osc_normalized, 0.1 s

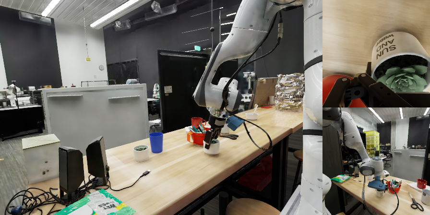R 429 -149 38, 26 4 -97, -17 99 0, 79. Camera -23 545 351, 76 -64 -13, -65 -76 -5

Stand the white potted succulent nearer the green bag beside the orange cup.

[0.000, 0.000, 0.000, 0.000, 0.000, 0.000, -1.00]
